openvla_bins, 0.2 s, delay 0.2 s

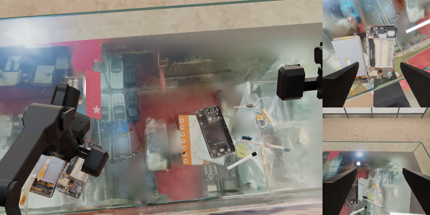R 305 -83 724, -10 -44 89, 99 -10 6, 86. L -219 131 885, -1 45 90, 92 35 -17, 78. Camera 920, 0 -42 -91

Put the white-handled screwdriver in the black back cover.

128 128 128 128 128 128 255 123 121 113 128 128 128 230
